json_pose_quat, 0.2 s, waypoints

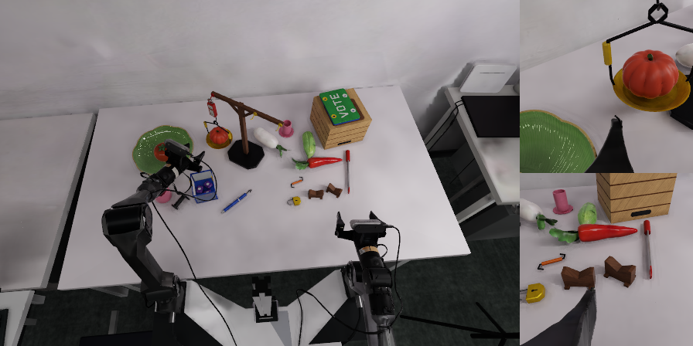R 171 -308 132, 93 -5 -36, -7 -100 -3, 99. L 474 218 131, 81 -46 -37, -53 -84 -11, 60. Camera -148 1 1034, 49 -1 -87, -7 -100 -3
{"right": {"position": [0.171, -0.308, 0.132], "rotation": [0.006, 0.824, -0.036, 0.566], "gripper": 0.099}, "left": {"position": [0.474, 0.218, 0.131], "rotation": [0.110, 0.785, -0.262, 0.550], "gripper": 0.060}}

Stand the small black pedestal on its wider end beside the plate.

{"left": {"position": [0.444, 0.244, 0.143], "rotation": [0.064, 0.782, -0.282, 0.552], "gripper": 0.047}}
